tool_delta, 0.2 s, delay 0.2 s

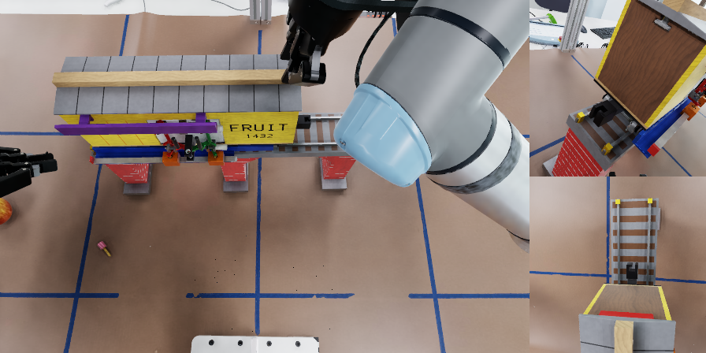R 38 389 306, -21 97 13, 2 13 -99, 33. L -380 559 231, 75 54 39, 63 -39 -67, 23. Camera 806, 1 94 35, 100 -1 0

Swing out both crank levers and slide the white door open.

R583504587492493502503 L532543515578514471478
